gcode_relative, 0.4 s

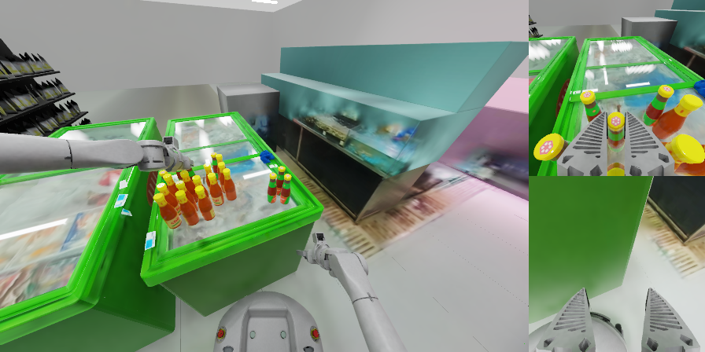R 435 -220 -78, 48 2 -88, 2 -100 -1, 119. L 695 414 309, 75 18 -64, 23 -97 0, 35. Base. Camera 60 24 761, 77 0 -64, 0 -100 0

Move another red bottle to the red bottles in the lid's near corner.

T1 G91 G1 X0.0 Y0.0 Z0.0 A0.0 B0.0 C0.0 S118.5
T2 G91 G1 X-2.0 Y-0.7 Z8.5 A0.0 B0.6 C-0.1 S0.0
